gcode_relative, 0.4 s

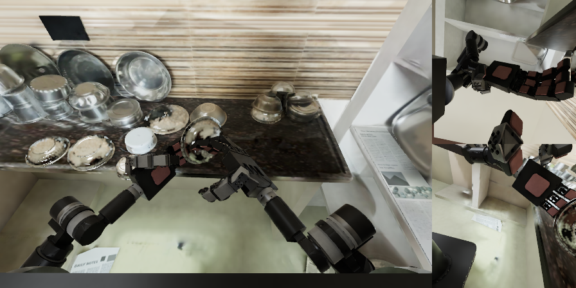R 415 36 158, 14 97 21, 68 6 -73, 117, tips -36 84 169, 72 210 226, 76 226 191, 69 251 164. L 483 95 191, 42 -42 80, -31 77 57, 117, tips -33 -92 164, 64 -217 210, 54 -242 184, 57 -261 151. Base. Camera 110 1 685, 66 1 -75, 0 -100 -1

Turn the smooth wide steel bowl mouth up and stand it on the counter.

T1 G91 G1 X3.5 Y-13.3 Z5.6 A11.2 B4.1 C-2.2 S117.0
T1 M100 (middle) -1.7 -1.6 -1.3
T1 M100 (ring) -1.1 -0.6 -0.4
T2 G91 G1 X-0.9 Y-16.0 Z-4.0 A3.9 B-4.6 C-2.5 S117.3
M100 (base) 0.0 0.0 -0.1
